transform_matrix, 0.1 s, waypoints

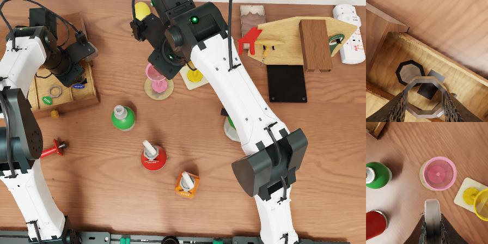R 414 27 219, 22 32 -92, 81 -59 -1, 11. L 460 292 45, 16 -10 -98, -68 -73 -4, 36. Camera 47 -26 869, 32 1 -95, 3 -100 0
right matrix: 0.541 0.811 0.223 0.414 0.745 -0.585 0.321 0.027 0.391 -0.007 -0.920 0.219; gripper: 0.011
left matrix: 0.712 -0.683 0.164 0.460 -0.676 -0.730 -0.103 0.292 0.190 -0.038 -0.981 0.045; gripper: 0.036

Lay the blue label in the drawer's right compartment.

right matrix: 0.542 0.811 0.219 0.414 0.746 -0.585 0.318 0.027 0.386 -0.009 -0.922 0.220; gripper: 0.000
left matrix: 0.718 -0.683 0.137 0.459 -0.673 -0.731 -0.118 0.290 0.180 -0.008 -0.984 0.027; gripper: 0.000
